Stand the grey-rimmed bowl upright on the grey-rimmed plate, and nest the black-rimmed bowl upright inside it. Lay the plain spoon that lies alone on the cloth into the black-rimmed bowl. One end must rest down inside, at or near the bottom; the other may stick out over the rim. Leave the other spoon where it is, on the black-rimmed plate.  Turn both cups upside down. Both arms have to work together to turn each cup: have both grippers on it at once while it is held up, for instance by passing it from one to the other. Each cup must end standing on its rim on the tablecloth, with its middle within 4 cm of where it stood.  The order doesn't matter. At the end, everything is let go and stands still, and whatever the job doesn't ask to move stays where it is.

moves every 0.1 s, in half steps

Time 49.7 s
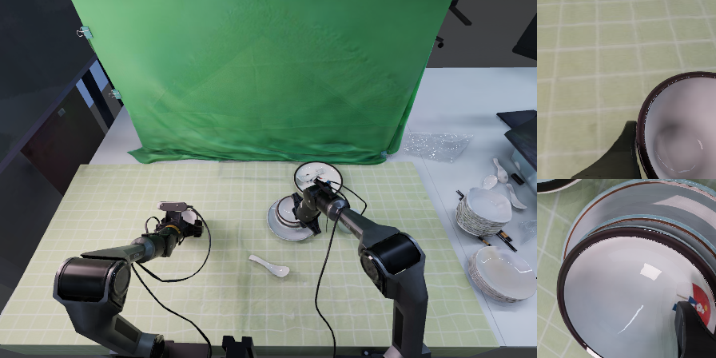C550 R525704374489597523547526416019 L432706375507572569600498492074

R503520487494498496500 L506412504508496494490
R502520486494498496500 L512396505514492488490
R502520486494498496500 L513412504515492486490
R503496485494498496500 L520424503519490479490
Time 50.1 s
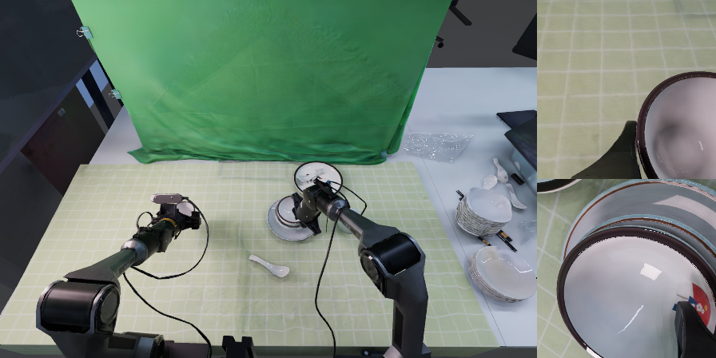C550 R525704374489597523547526416019 L433694375507568573600494495074

R506472481495498498500 L524430503523486470490
R499446480495498503500 L527438504525486465490
R492424480496496505500 L525446505525486465490
R486428482495498507500 L522454504521490471490
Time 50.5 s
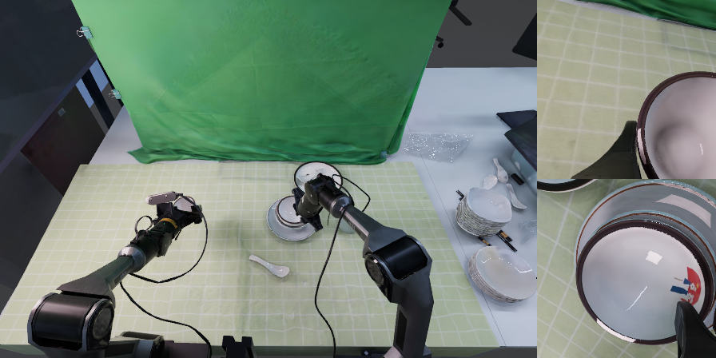C550 R525697373489597523548526416019 L436688376511560579598479503074

R463442485491496518540 L522456504521492471490
R442454487489496531540 L524454503524492468490
R445470490490496528540 L520460503521494471490
R440476493489496531540 L521460502520496469490
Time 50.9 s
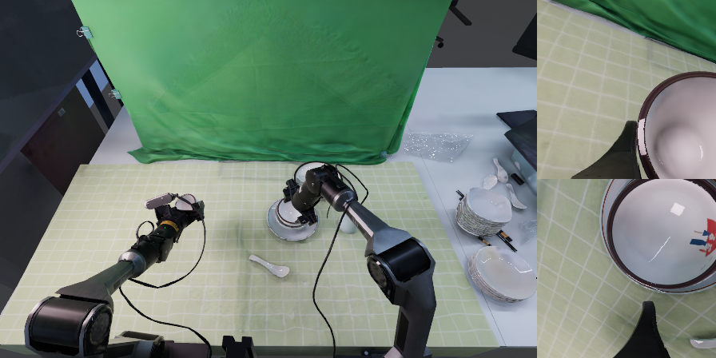C550 R517685373474594521545531416073 L439684376516550585592462506074

R434476494486494534534 L526458502521496467490
R450488494489494526517 L521462502518498473490
R444486495489494531505 L521462502518498470490
R436482497489494535500 L524460503520498465490
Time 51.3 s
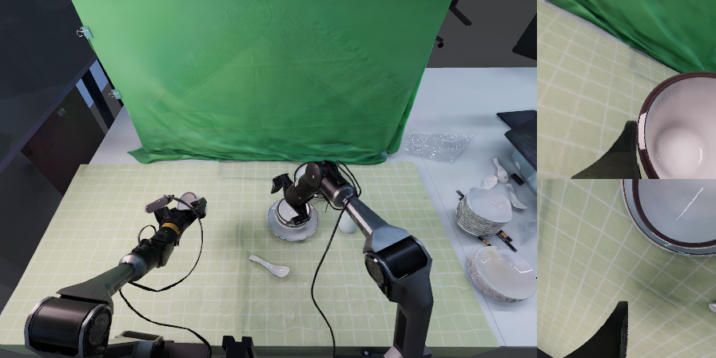C550 R508680373458589517541535416098 L442681376520541589585447505074

R447488498490494528500 L519464502517500471490
R442484496491494531500 L521466502516500469490
R434480498491494534500 L523468502516502465490
R447486498492494529500 L519474502513502473490
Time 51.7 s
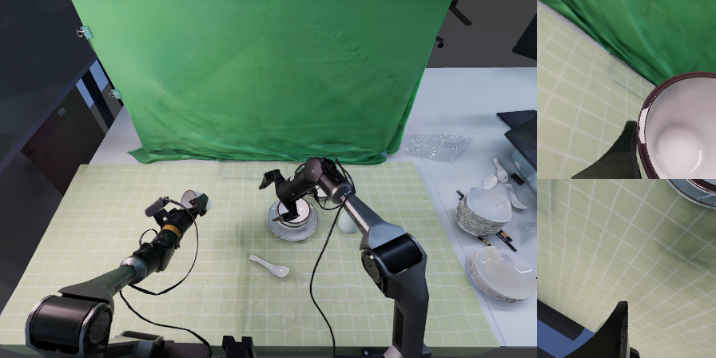C550 R499676373445582513538539416098 L444678376525532591575434503074

R442480501493496530500 L521472501514502470490
R431474502493496535500 L523470502512502467490
R444482504495496530500 L519474502510502472490
R441480503496496531500 L519472502510504470490
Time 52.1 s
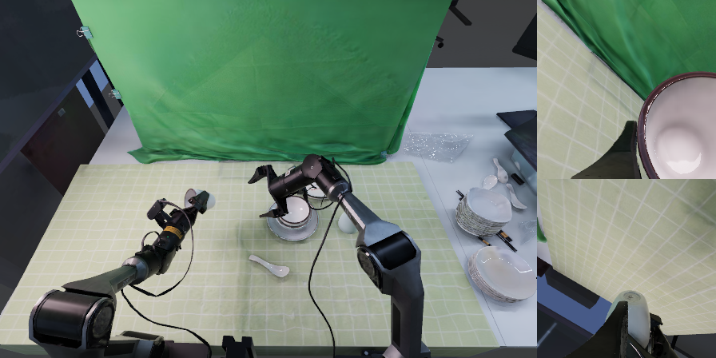C550 R490671374430571510532544416098 L447675376530523593561421500074

R440480502495496530500 L518474500510506472490
R440480502495496530500 L520476499510506472490
R455488500496498522500 L513480500508504480490
R462492501496498518500 L509480500508502485490
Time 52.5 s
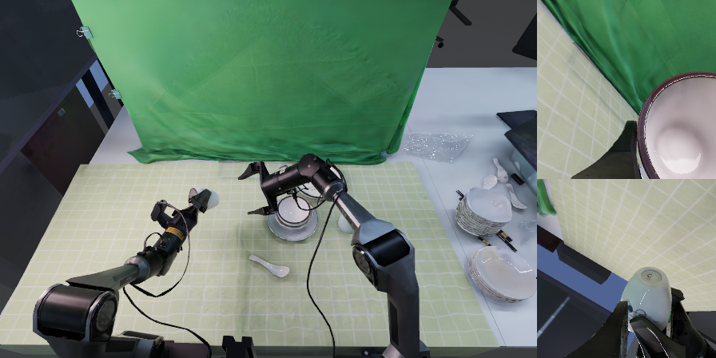C550 R483668374422561509527546416098 L450674376534516593551414496074

R467494501497498517500 L509480500508502485490
R467494501497498515500 L509482500508504485490
R469496500497500515500 L509482500507504487490
R471496501497500513500 L508484498506504490490
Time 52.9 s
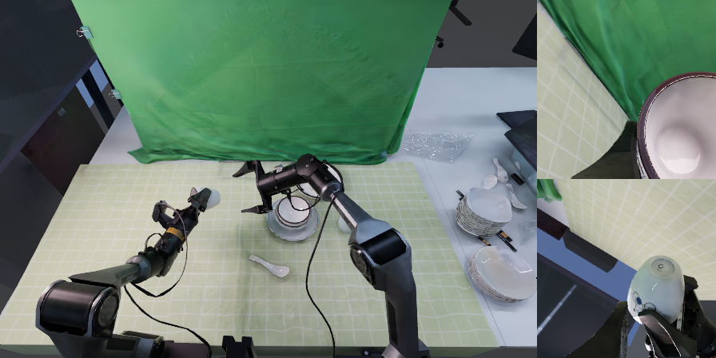C550 R478665374417555508524548416098 L451673376536512592544410495074

R476498501497500511500 L506484499506502490490
R476500501497498511500 L506484499506502490490
R476500501497498511500 L504484500506502490490
R479502499497498511500 L506486499505502493490
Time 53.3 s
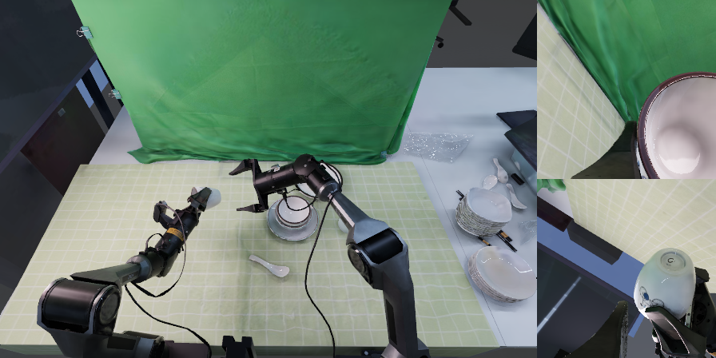C550 R475664375414551507522549416098 L451672376537509592539408494074

R484504499496500506500 L504488500504502495490
R488506499 L504488498
R493508499 L504488498
R493510499 L502488499
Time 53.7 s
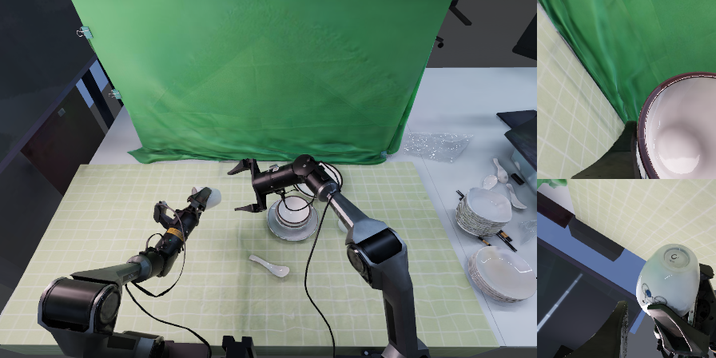C550 R474663375413549507521549416098 L452672376538509592538408494074

R494510501 L502488499
R494510501 L502488499
R493510499 L502488499
R493510499 L502488499
R494510501 L502488499
R496510500 L502490499
R495510498 L502490499
R493510499 L502490499
R493510499 L502490499
R496510500 L502490499
R496510500 L502490499
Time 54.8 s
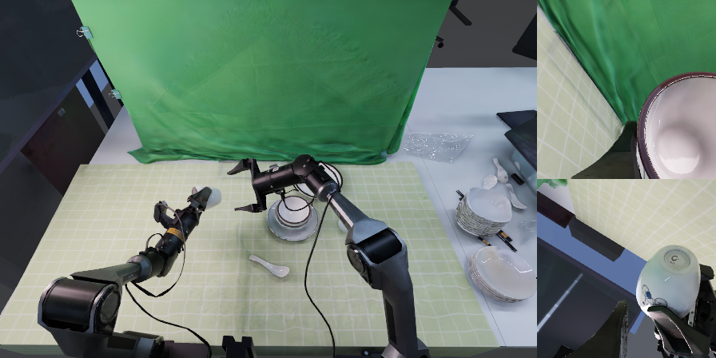C550 R474663375413549508521549416098 L452671376538508592538408493074

R496510500 L500492500
R493510499 L500494500
R493510499 L500494500
R496508500 L500494500
R496508500 L500494500
R496508500 L500494500
R496506500 L500494500
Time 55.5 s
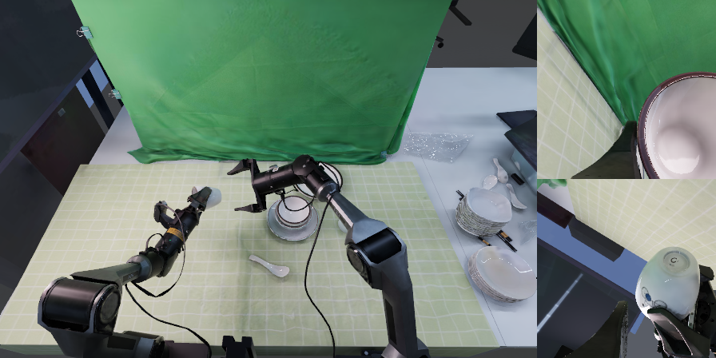C550 R474664375413549507521549415098 L452671376538508592537408493074

R496506500 L500494500
R497506499 L500494500
R497504499
R497504499
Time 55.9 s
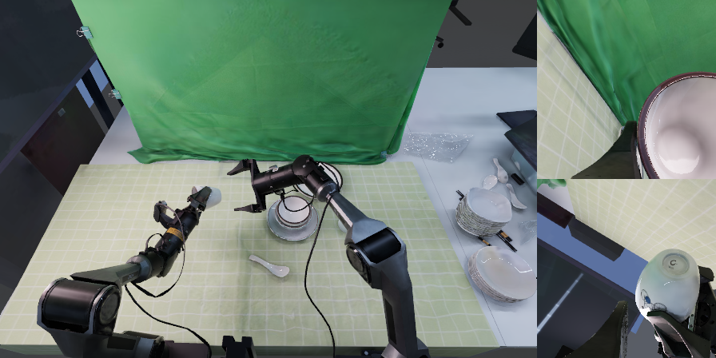C550 R474664375413549507521549415098 L452671376538508592537408492074

R497504499
R497504499
R497504499
R470516502
R441526503
R447522502
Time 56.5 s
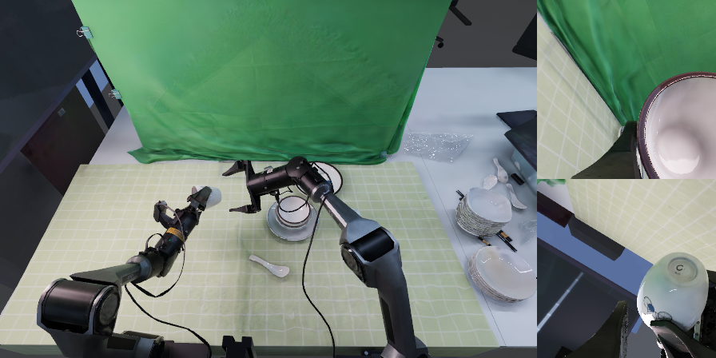C550 R469666375413549507520549415098 L452670376538507592538408492074

R449524501
R448524504497502499500
R451524509
R452524507
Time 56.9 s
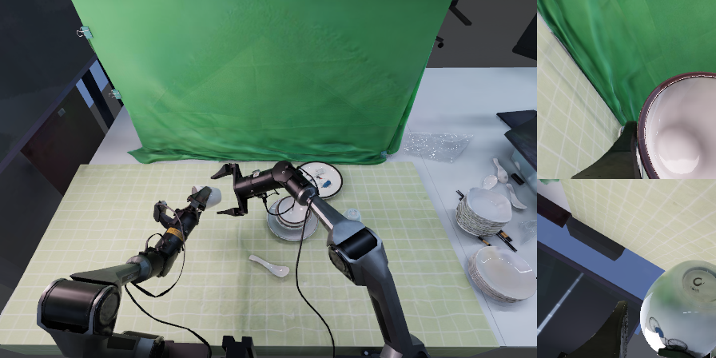C550 R460670376413548507520548414098 L452670376538507592538408492074

R459522503500500500500
R466518504
R476512506
R484508504
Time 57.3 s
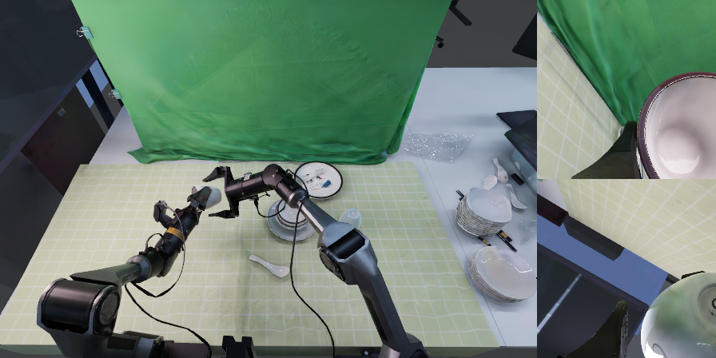C550 R454673376412548506520548414098 L452670376538507592538408492074

R493506504500500500460
R496504502500500500460
R499502503502500499460
R500502500502500499460
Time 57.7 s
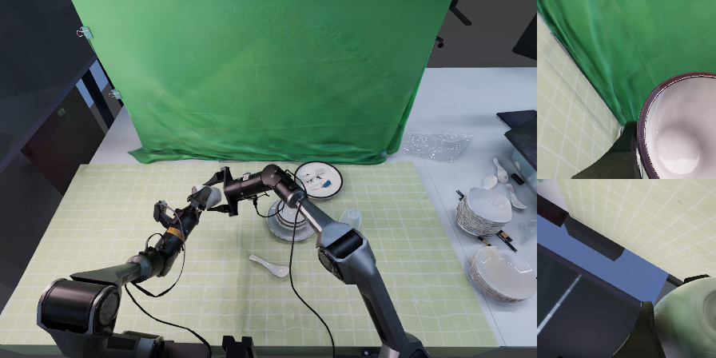C550 R454673376412548506520548414067 L452670376538507592538408492074

R500502500500500500460
R500502500499500498460
hold
hold
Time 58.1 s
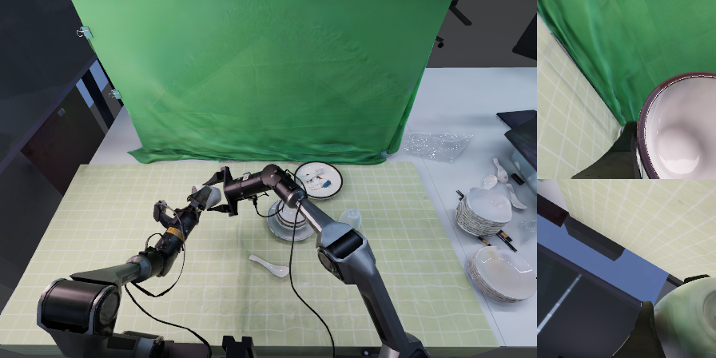C550 R454673376412548506520548414067 L452670376538507592538408492074

L500502500500500500526
L500502500500500500526
L502502499500500500521
R499494498 L501504497
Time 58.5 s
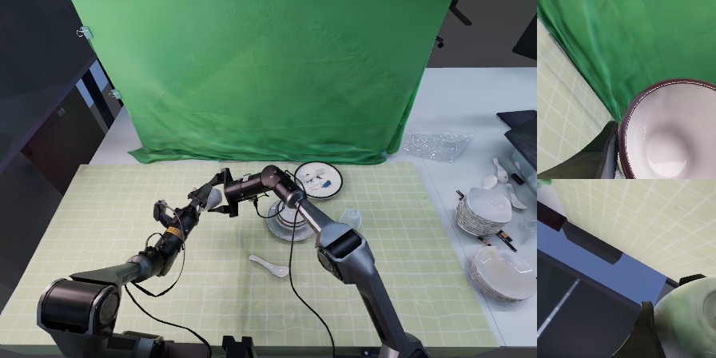C550 R454675376413549506520547414067 L452670377538506592538408491098

R499488498 L501506497
R499488498 L501508497
R499488498 L501508497
R499490498 L491510473
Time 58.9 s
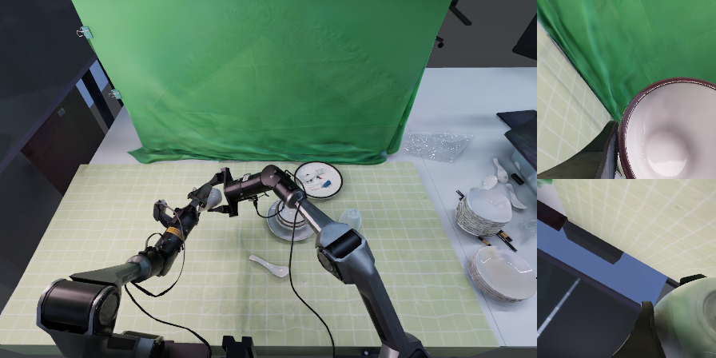C550 R454675376413549506520547414067 L452669376538506592538408490098

R499490498 L478510448497500499500
R496494497513494498490 L465514428494498501500
R495498498522490495490 L461518419493494504500
R493500499528488493490 L462520425491492505500
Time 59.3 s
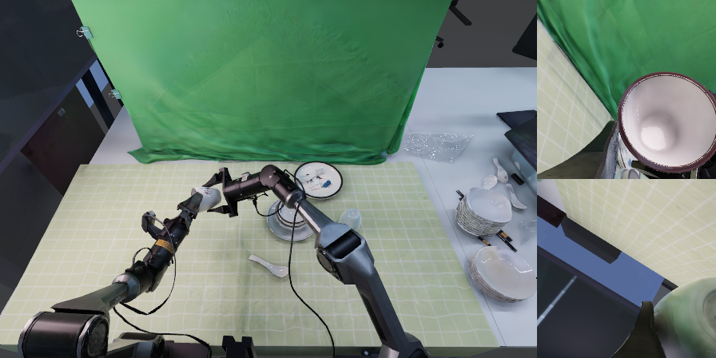C550 R453674376413550506523550416067 L447667367537504593538408489098

R491504500535486489490 L447522440489482513500
R487506500538484487490 L431522450487472518500
R489500501529488492490 L450526467488478515500
R489502501530488493490 L442528471485474514500
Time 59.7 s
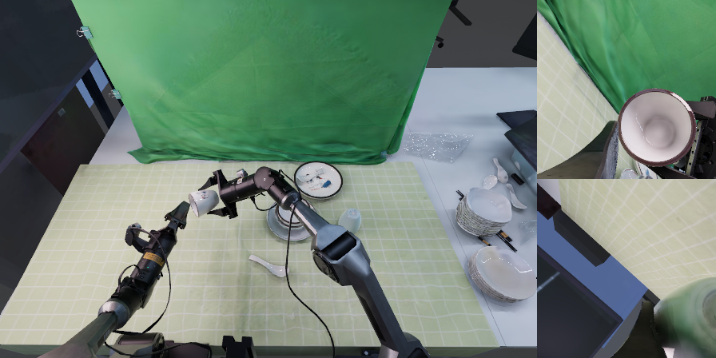C550 R452676375416554508533561428067 L439666359526508596547412494098

R487504502534486492490 L430524469482468514500
R491500505529490494490 L443524473483474511500
R489502505532490492490 L438528471480472508500
R488502506536488491490 L430526469480468508500
